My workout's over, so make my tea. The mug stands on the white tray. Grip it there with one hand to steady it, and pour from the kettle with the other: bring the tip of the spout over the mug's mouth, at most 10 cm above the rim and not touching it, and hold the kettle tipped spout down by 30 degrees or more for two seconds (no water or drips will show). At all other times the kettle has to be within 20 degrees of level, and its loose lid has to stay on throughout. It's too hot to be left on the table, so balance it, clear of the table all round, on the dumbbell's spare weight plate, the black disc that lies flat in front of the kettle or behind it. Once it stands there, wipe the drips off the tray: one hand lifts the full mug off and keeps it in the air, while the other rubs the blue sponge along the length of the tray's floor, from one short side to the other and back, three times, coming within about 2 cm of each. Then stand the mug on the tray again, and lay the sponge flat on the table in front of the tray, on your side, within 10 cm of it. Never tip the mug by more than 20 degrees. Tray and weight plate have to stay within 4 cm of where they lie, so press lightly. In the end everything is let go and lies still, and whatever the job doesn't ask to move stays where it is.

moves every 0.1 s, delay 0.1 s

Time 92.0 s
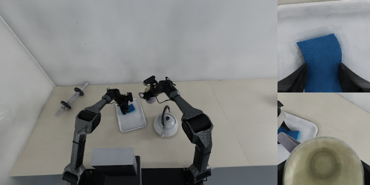C552 R512677387469585543581500558088 L468715387532595508519501402049

L492503519
L494502515
L498499503
L500497492
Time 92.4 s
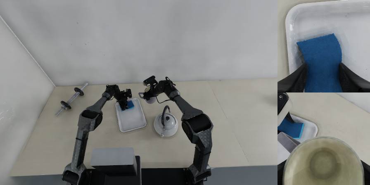C552 R512677387469585543581500558088 L467716390531595507518501402049

L504498475
L508498464
L509498471
L513498469
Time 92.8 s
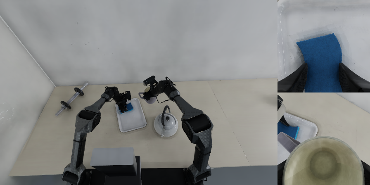C552 R512677387469585543581500558088 L466715382530595506519500402049

L515498464
L514498468
L515499466
L514499462
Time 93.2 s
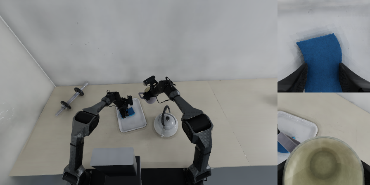C552 R512677387469585543581500558088 L469715372530595506517500402049

L513499464
L514499462
L514499460
L512499465
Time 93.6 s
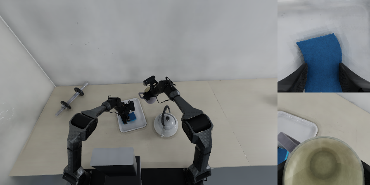C552 R512677387469585543581500558088 L473715360530595506517501401049

L511499471
L509499476
L505501491
L502503504
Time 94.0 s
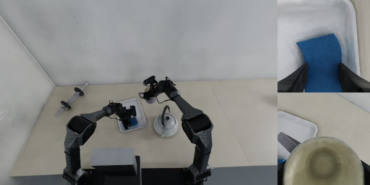C552 R512677387469585543581500558088 L475716353530595506517501401049

L497503522
L495502534
L493502532
L491503533
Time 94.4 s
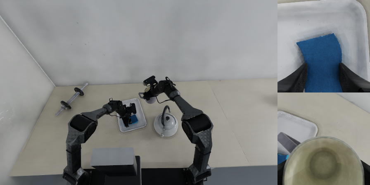C552 R512677387469585543581500558088 L474715362531595507519501402049

L490503534
L490502532
L489502534
L489502536
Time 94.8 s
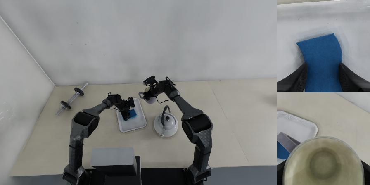C552 R512677387469585543581500558088 L472715373532595507519501402049

L491502530
L490502531
L489502533
L491502525
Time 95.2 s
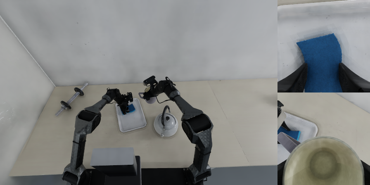C552 R512677387469585543581500558088 L469715385532594508519502402049

L492502518
L494502515
L498500503
L500498492
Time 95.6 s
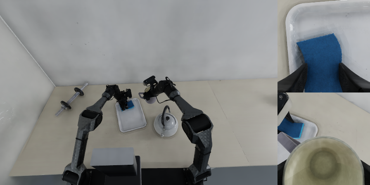C552 R512677387469585543581500558088 L467715391531595507519501402049

L505498475
L509497464
L509498471
L513498468
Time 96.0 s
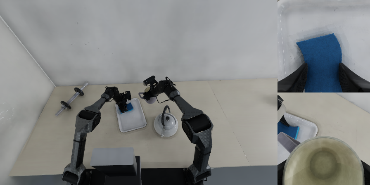C552 R512677387469585543581500558088 L467715382530595506519500402049

L514498464
L513498468
L514499466
L515499463
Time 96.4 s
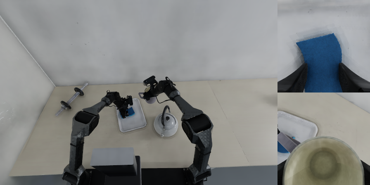C552 R512677387469585543581500558088 L469715372530595506518500402049

L514499464
L514499462
L513499461
L512499465
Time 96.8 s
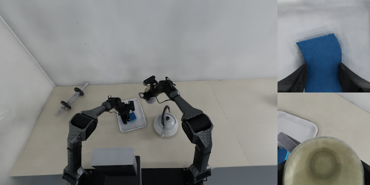C552 R512677387469585543581500558088 L473715360530595506517501401049

L511500471
L510500475
L507499483
L505496489
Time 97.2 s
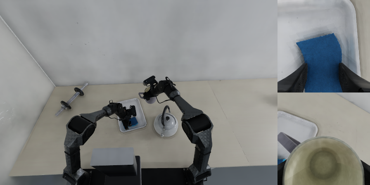C552 R512677387469585543581500558088 L475716353530595506517501401049

L504492494
L503481496
L503471496
L503475497
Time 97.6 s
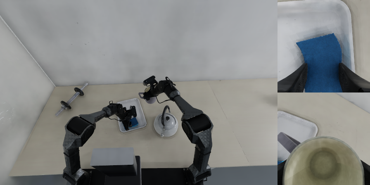C552 R512677387469585543581500558088 L475712352530595507519501402049

L503483498
L503491498
L503494498
L503494499
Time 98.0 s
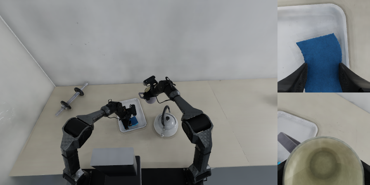C552 R512677387469585543581500558088 L475709352530595506519500402049

L503494500
L504494500
L504494500
L504494500
L503494500
L503494499
L503495499
L503496499
L502496499
L502496499
L502496499
L502496500
L502496500
L501497500
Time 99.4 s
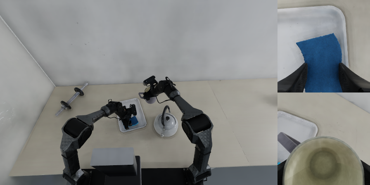C552 R512677387469585543581500558088 L476708352531595507519501402049

L501498500
L501498500
L501498500
L501498499
L501498499
L501498499
L501498499
L501498499
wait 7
R493502500500499500490 L500499492
R486504500500497499490 L501496484
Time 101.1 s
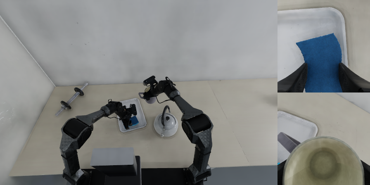C552 R512676387469585543581500558088 L476708351531595507519501402049

R475507500500494499490 L503497471
R467511499499492499490 L504499463
R464513499499491499490 L504500462
R463514498499490499490 L505501461
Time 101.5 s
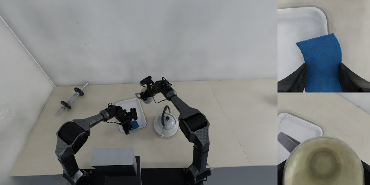C552 R503678388466584542578500563088 L478706339530595505518500402049

R462514498499490499490 L505502461
R463513497499490499490 L505503463
R461514497498489499490 L504504473
R458514497498489499490 L503505482
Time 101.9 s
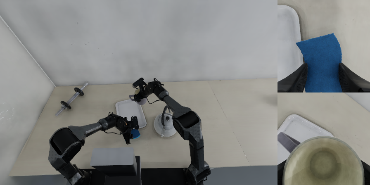C552 R491682388463585538571499571088 L479707326530595505518500402049

R463513497499490499490 L502505490
R462516496499490499490 L501506494
R461518496498490499490 L501507496
R468515496498491500490 L501506498
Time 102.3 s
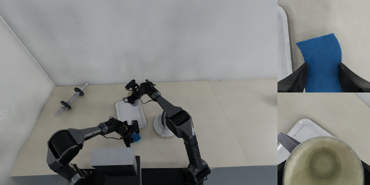C552 R479687388460585534563499578088 L480708322530595506518500402049

R476521495498493500490 L501507499
R482526495499495499490 L501509500
R488529497499497499490 L501511501
R492527500 L500511501
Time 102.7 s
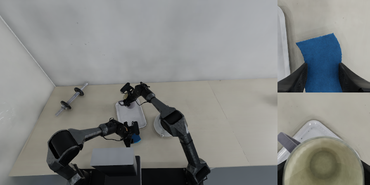C552 R472694387458586530558500582088 L480709322531595507519502402049

R495524500 L500512500
R497521499 L500513500
R497518498 L500513500
R497515497 L500512500
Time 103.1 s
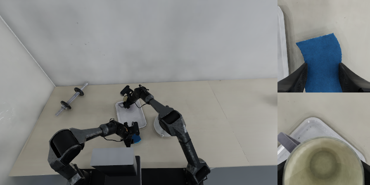C552 R472701387458586530557500582088 L480712322531595508519502402049

R497513498 L499512500
R497513498 L500513500
R497512497 L499513500
R498510497 L499513500
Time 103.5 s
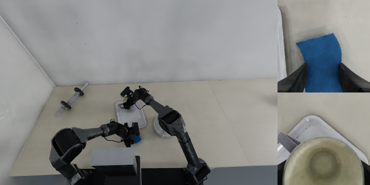C552 R472703387458586530557500582088 L480714322531595508519502402049

R498507497 L499514500
R498507496 L499512500
R498507496 L499509500
R498507496 L499507500
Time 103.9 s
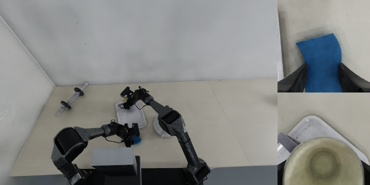C552 R472703387458586530558500582088 L480715322531595507519502402049

R498507496 L499507500
R499507496 L499507500
R499507496 L499506500
R499507497 L499506500
R499507497 L499506500
R500507497 L499506500
R500507497 L499506500
R500507497 L499505500
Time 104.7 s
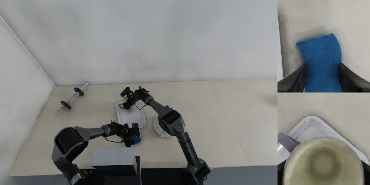C552 R472703387458585530558500582088 L480716322531595507519501402049

R500507497 L499503500
R500507497 L499502499
R500507497
R500506498
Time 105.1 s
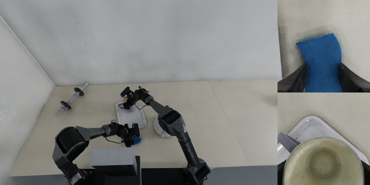C552 R472703387458585530557499582088 L480717322531595507519502402049

R500506498
R500506498
R501506498
R500506498
R500506498
R500505498
R500506498
R500506498
R500506498
R500506498499500500514 L500500500499500500531
R500506498499500500513 L500500500499500500531
